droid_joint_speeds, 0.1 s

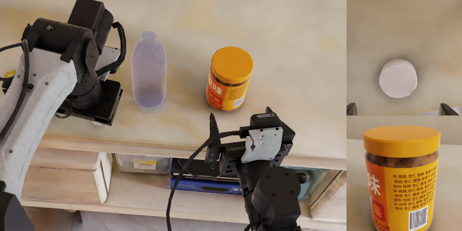R joints 8 93 24 68 0 0, 417 -161 66, 99 14 -2, 14 -99 0, 97. L joints -16 123 121 -77 0 0, 438 95 46, 17 -5 -98, -27 -96 0, 55. Camera 13 -14 751, 51 -4 -86, -1 -100 4

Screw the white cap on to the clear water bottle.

[0.00, 0.00, 0.00, 0.00, 0.00, 0.00, 0.00, 0.00, 0.43, 0.52, -0.36, 0.01, 0.01, 0.45]
